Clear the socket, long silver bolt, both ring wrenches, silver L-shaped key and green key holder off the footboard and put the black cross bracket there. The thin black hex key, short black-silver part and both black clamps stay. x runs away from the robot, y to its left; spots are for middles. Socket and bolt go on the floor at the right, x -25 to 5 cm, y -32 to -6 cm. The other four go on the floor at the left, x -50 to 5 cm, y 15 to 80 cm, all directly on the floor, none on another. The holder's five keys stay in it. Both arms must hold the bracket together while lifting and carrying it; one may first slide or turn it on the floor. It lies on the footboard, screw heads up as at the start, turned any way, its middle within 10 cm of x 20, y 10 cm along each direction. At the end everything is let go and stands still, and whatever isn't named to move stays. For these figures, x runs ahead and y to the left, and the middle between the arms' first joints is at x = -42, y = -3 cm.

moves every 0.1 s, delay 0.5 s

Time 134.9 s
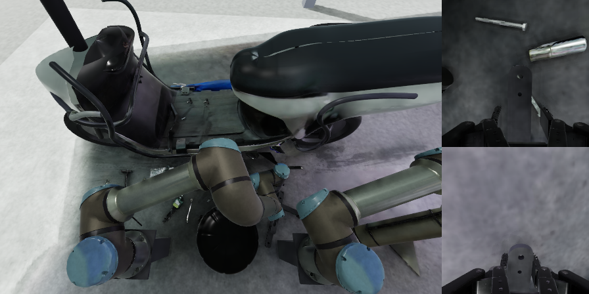C563 R610776275460591490463475410032 L564775297494597475540525588053

L499502500500499500469
L499502500
L499502500
L499502500
L499502500
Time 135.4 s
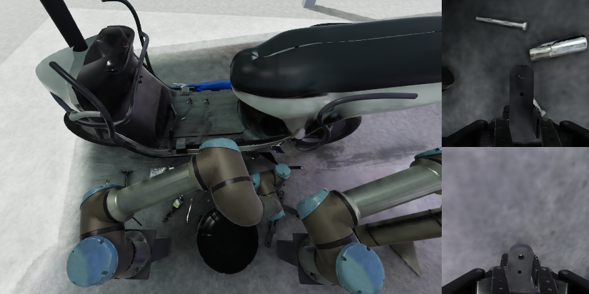C563 R610776275460591491463475410032 L564775297494597475540526588031

R498494501 L497496501
R497487502 L496489502
R494476508500497500490 L491477503500497500490
R494470513500494500490 L489470503500494500490
R491461517499492500490 L485462504500492500490
R489456516499493500490 L484457505499492500490
R486453516499494500490 L481453506499493500490
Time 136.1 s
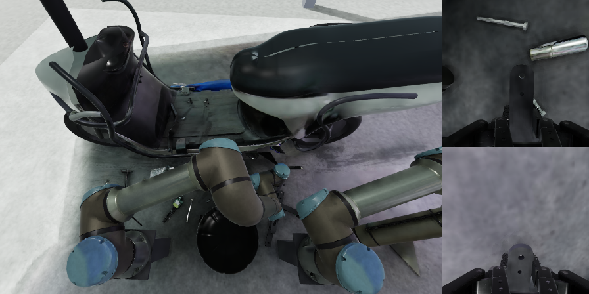C563 R610775275460591490463475410032 L564775297494597475540525588031

R485453515500494500490 L481453506499494500490
R482454514500496499490 L478455507499495500490
R479455513500497499490 L476456507499496500490
R474457510 L472458508
R472458509 L470459509500499499490
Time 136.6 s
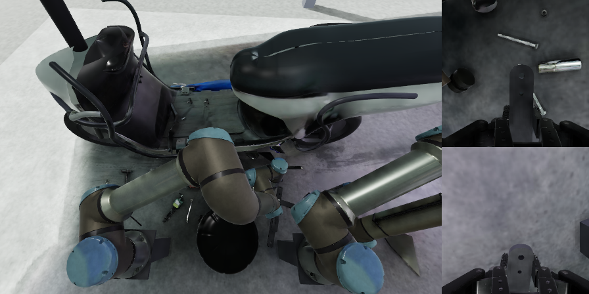C563 R606759281461591486472474408032 L558759298496597474532526591031

R469459507 L469460510500501499490
R468459507500502499490 L468460511501502500490
R469460506501503499490 L469459512501503501490
R469460505501504500490 L469459512501503501490
R469460505501504501490 L470459513500504500490
